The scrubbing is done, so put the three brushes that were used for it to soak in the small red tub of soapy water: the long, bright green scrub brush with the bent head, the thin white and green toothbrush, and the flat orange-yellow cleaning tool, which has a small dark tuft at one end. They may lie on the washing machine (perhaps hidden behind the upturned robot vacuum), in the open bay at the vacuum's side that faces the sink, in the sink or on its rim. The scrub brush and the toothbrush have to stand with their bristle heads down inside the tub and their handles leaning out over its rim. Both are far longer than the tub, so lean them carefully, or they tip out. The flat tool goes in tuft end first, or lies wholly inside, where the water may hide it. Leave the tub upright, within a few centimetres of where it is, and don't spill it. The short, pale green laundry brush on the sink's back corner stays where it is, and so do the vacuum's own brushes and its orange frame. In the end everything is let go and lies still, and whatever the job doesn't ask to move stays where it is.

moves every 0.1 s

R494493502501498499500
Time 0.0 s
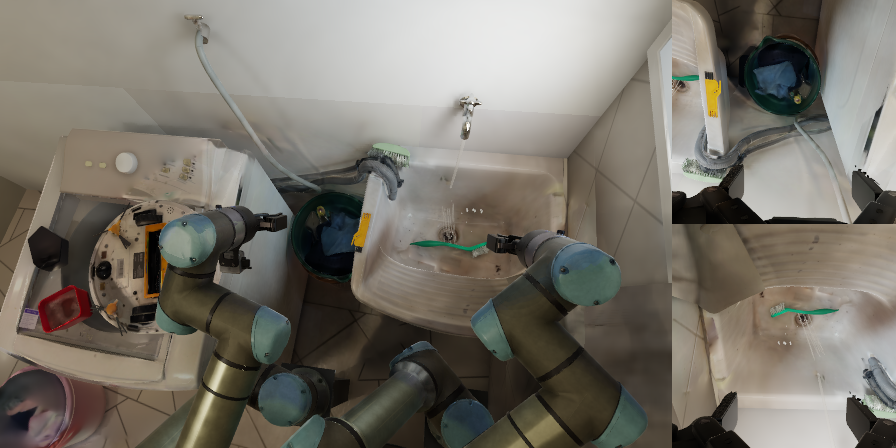C568 R563706316505589545401499514088 L428703335505588548401500510087

R477473505503493497500
R452445508506485494500
R425418504510478491500
R402400493513473490500
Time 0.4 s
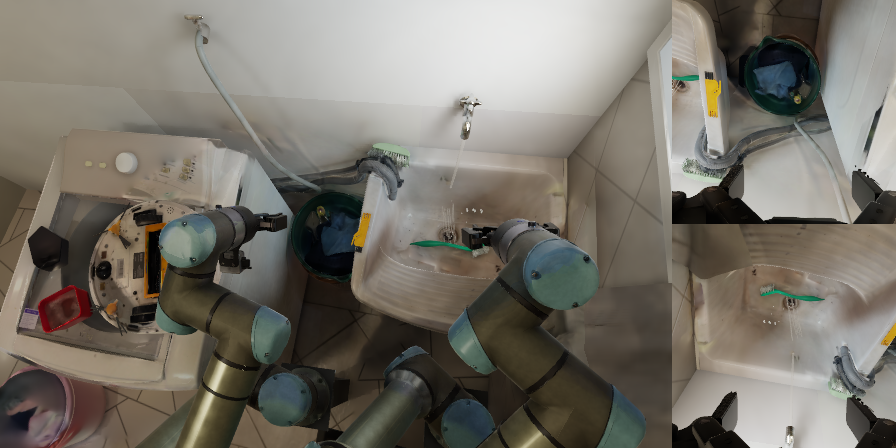C568 R549690318504586551400505499088 L428703335505588548401500510087

R386390475515470489500
R423428478510480493500
R422429463511479494500
R420428446512477495500
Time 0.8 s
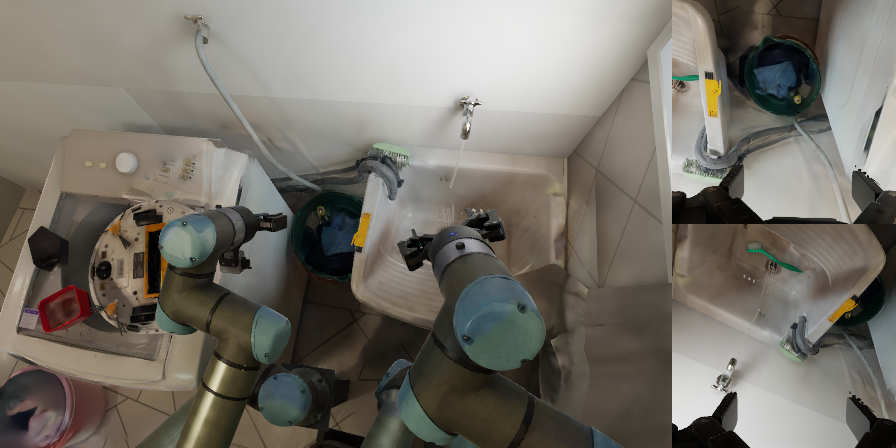C568 R519661310496578563405516473088 L428703335505588548401500510087

R427433450511479495500
R439445444510481496500
R447450438510482496500
R440441423513479496500
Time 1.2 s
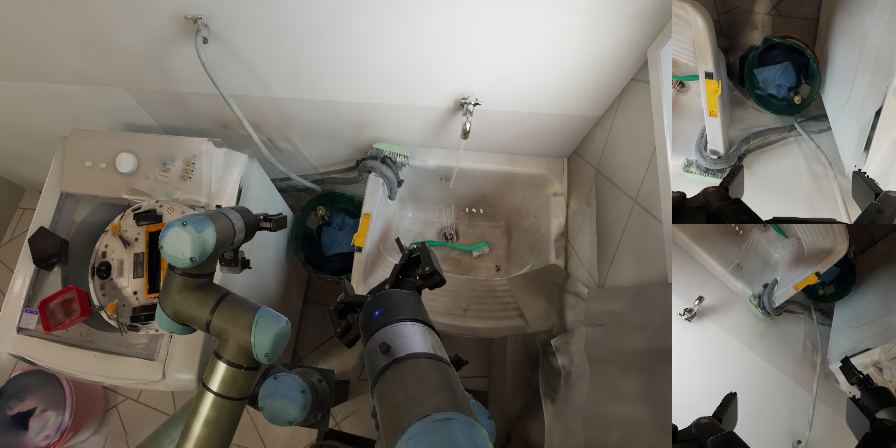C568 R489633285479567571419529449088 L428703335505588548401500510087

R465465448508487498500
R485485476503494500500
R497496494
hold
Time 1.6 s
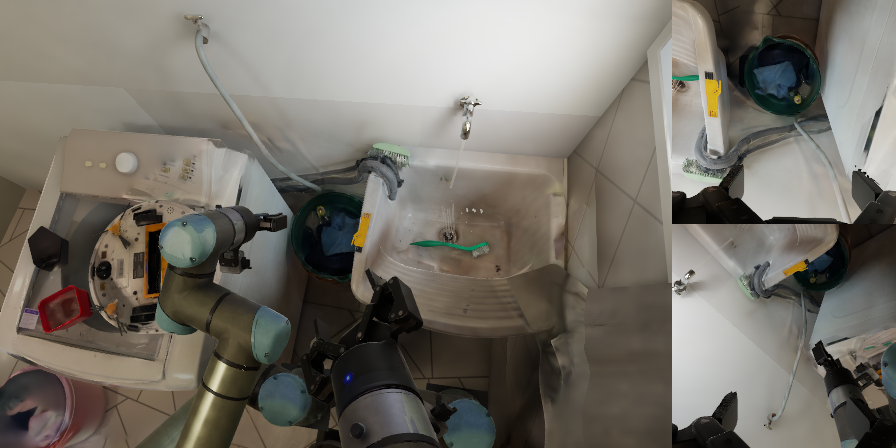C568 R483627275474564573424533444088 L428703335505588548401500510087

hold
hold
hold
L506505505498501500500
L522518517494502500500
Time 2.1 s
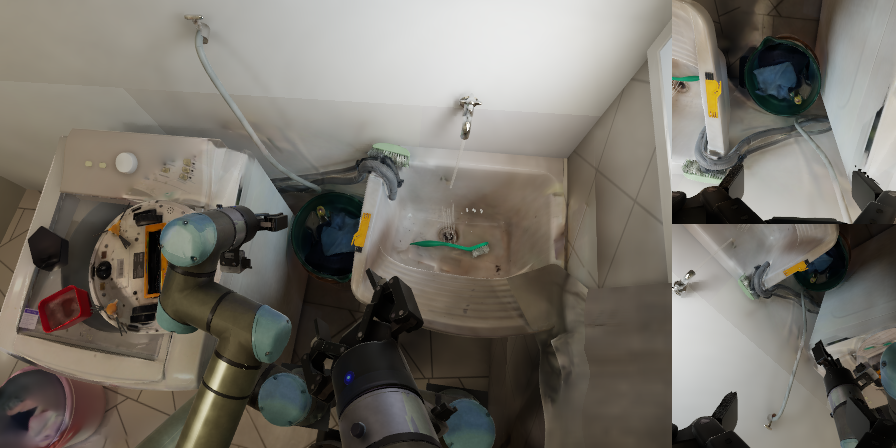C568 R483627275474564572424533444088 L429704336506588547401501511087

L545537533488505501500
L567558545483506502500
L581577547479508503500
L587590541478507504500
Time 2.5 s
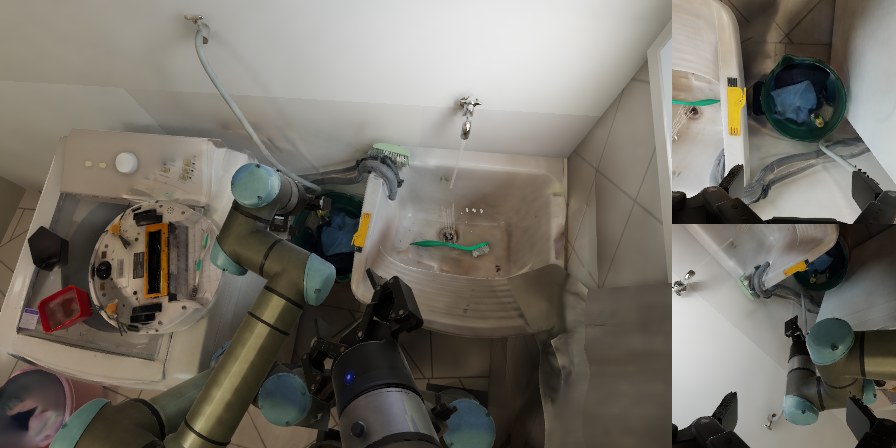C568 R483627275474564572424533444088 L452726351506596526402501518087

L586597531478507505500
L577594520480506506500
L560580510484505505500
L538553504490503503500
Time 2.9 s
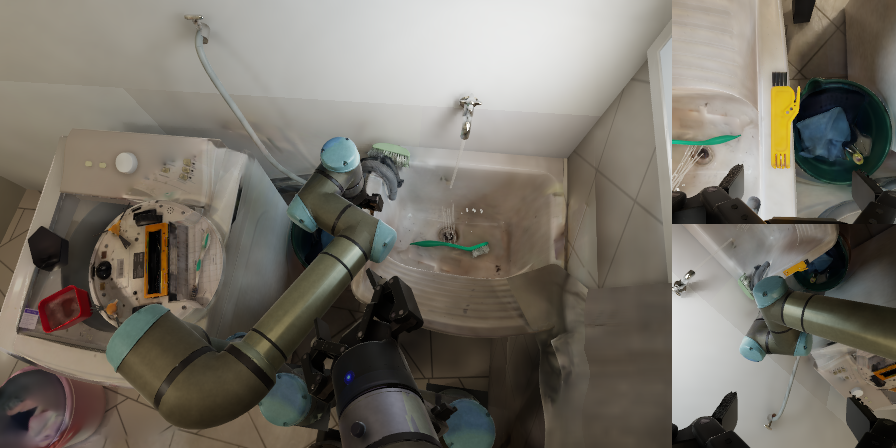C568 R483627275474564572424533444088 L477757358501600503403500525087

L517524501495501501500
L505505501
hold
hold
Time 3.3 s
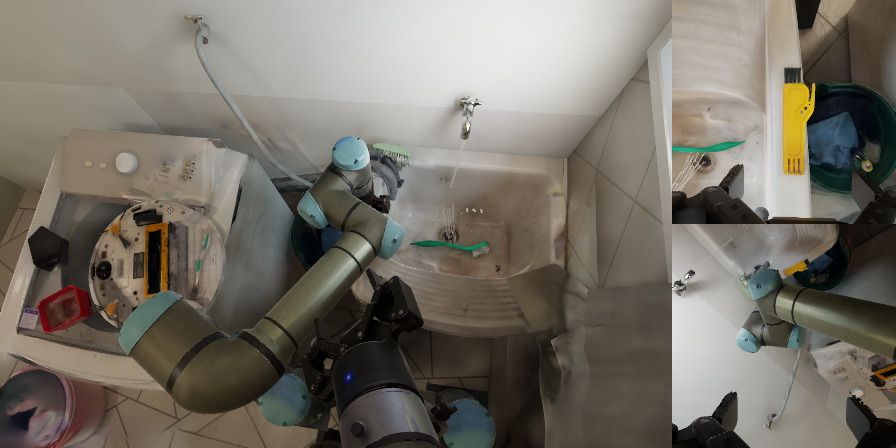C568 R483627275474564572424533444088 L480761358500600500403500526087

hold
hold
L500505500500500500460
L501509499500500500460
L501512499500500500460
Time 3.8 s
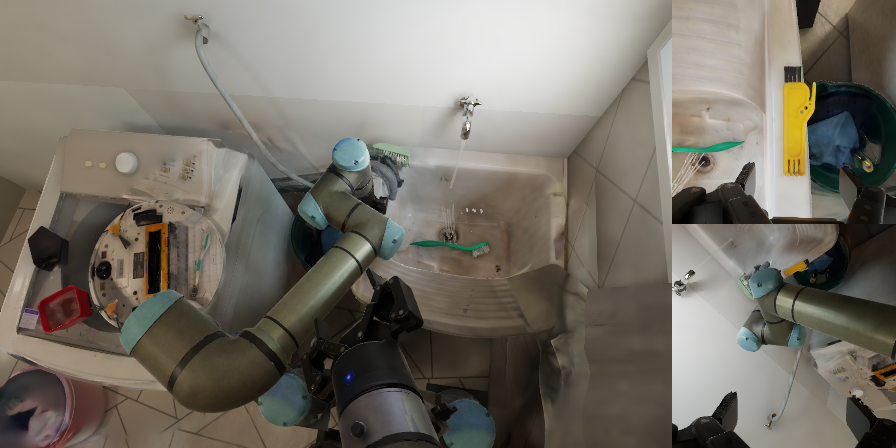C568 R483627275474564572424533444088 L480763358500600500403500525063

L501511499500500500460
L501510499500500500475
L501509499500500500486
L501508499
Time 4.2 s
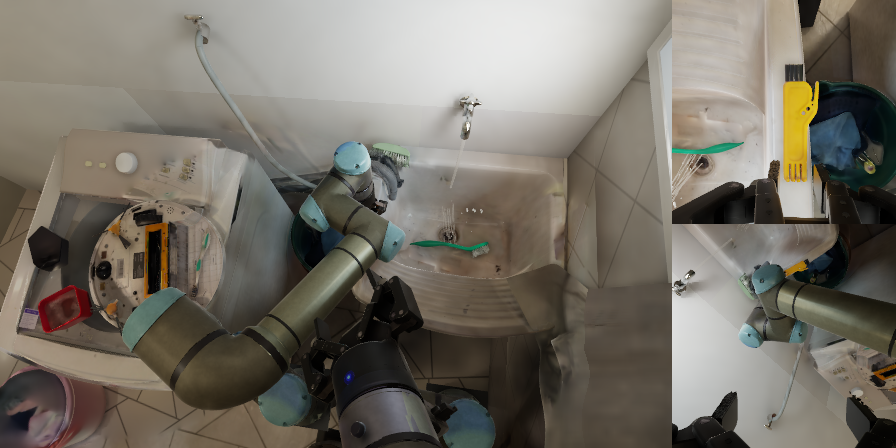C568 R483627275474564572424533444088 L480766358500600500403500525031

L500507499
L500507499
L500506499
L501506499
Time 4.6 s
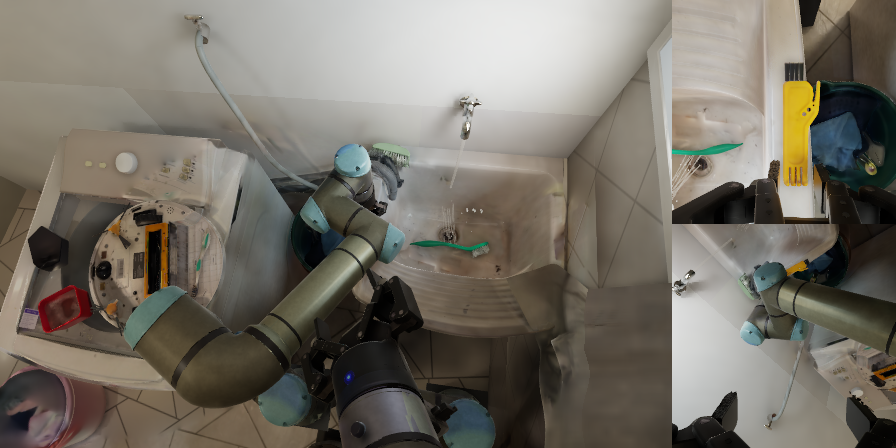C568 R483627275474564572424533444088 L480768358500600500403500525031

L501505499
L501505499
L500504499
L500504499
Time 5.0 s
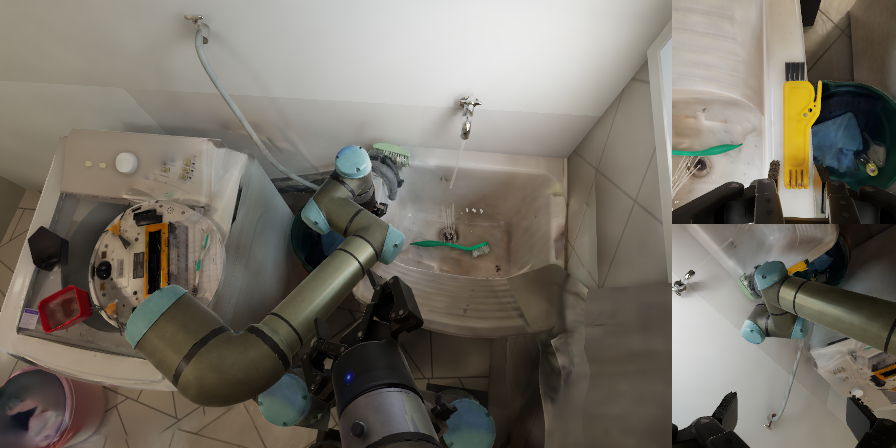C568 R483627275474564572424533444088 L480769358500600500403500525031

L501504499
L501504499
L501504499
L500504500
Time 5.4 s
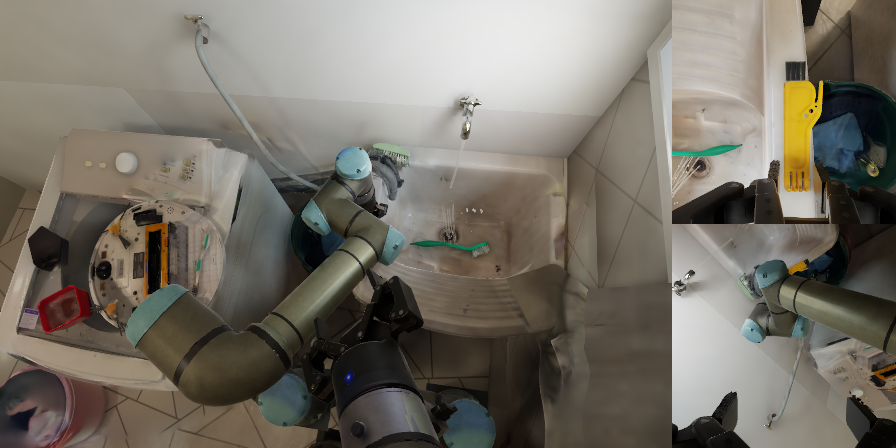C568 R483627275474564572424533444088 L480770358500600500403500525031

L500504500
L500503500
L500503499
L500503499
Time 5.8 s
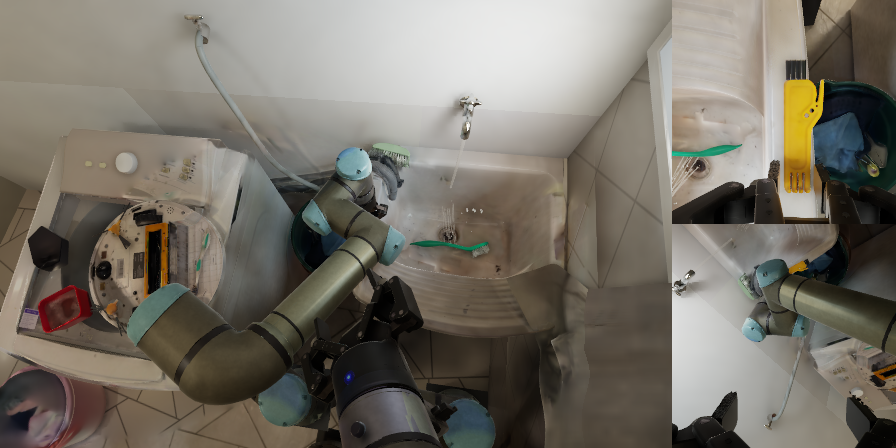C568 R483627275474564572424533444088 L480771358500600500403500525031

L500504499
L500504500
L500503500
hold
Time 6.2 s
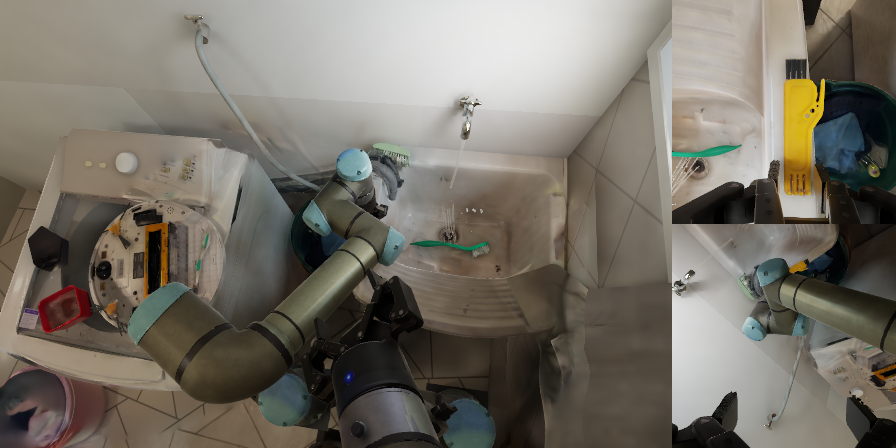C568 R483627275474564572424533444088 L480772358500600500403500525031

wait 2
L500501499
L500502500
L500503500
L501503500
L500503500
